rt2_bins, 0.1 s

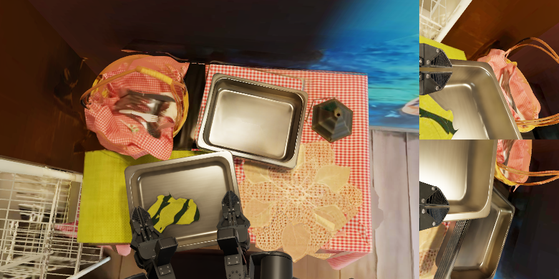R 395 -18 174, 83 12 -54, 24 -96 16, 3. L 326 249 171, 76 47 -45, 22 -84 -50, 8. Camera 376 40 1131, 18 2 -98, 8 -100 -1

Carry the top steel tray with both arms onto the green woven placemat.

0 127 137 121 128 128 128 255 127 137 121 128 128 127 255
